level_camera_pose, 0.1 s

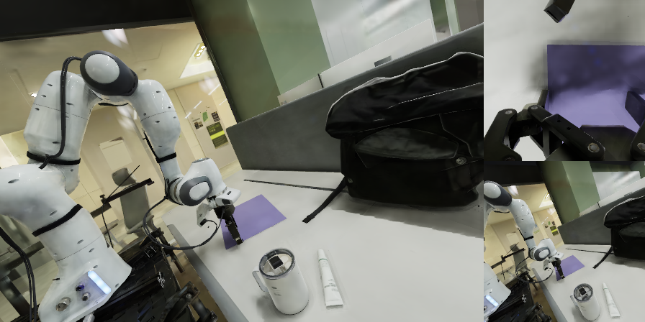R -190 418 690, 0 100 5, -22 -5 97, 88. Camera 419, -8 19 98, 92 38 0
R452604423500600505478495597088

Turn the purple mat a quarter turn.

R451607428498600505483494598088
